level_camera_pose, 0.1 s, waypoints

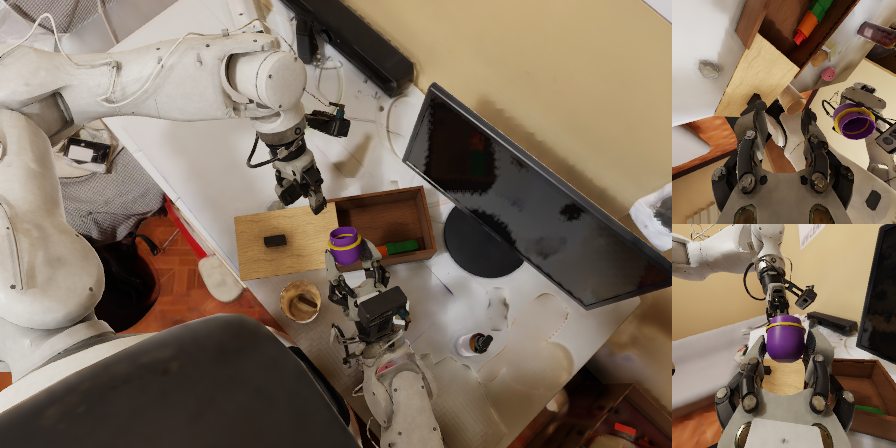R 15 824 193, -36 -26 90, 89 21 41, 54. L -49 859 283, 21 86 -47, 72 -46 -52, 44. Camera 1041, 0 96 27, 100 0 0
R504706298464474590589521541054 L488715321521586453572454448044

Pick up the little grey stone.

R504706298465474590589521541013 L485719323517588456576460449042
